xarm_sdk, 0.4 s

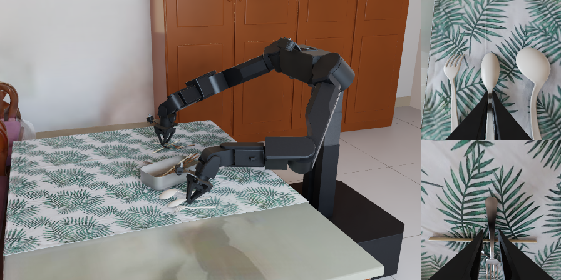R 525 -330 17, 8 -12 -99, -78 -63 1, 27. L 593 257 14, 50 1 -87, 1 -100 -1, 8. Camera 1042 1681 782, -33 -88 -34, -94 35 0
right.set_servo_cartesian([524.5, -329.5, 17.2, 179.2, -8.5, -51.1])
right.set_gripper_position(226)
left.set_servo_cartesian([592.8, 256.9, 14.0, -179.3, -29.8, 0.1])
left.set_gripper_position(65)

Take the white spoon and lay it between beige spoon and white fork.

right.set_servo_cartesian([522.5, -327.5, 13.4, 179.5, -8.1, -50.8])
right.set_gripper_position(0)
left.set_servo_cartesian([594.5, 255.5, 15.8, -180.0, -29.8, 0.5])
left.set_gripper_position(293)
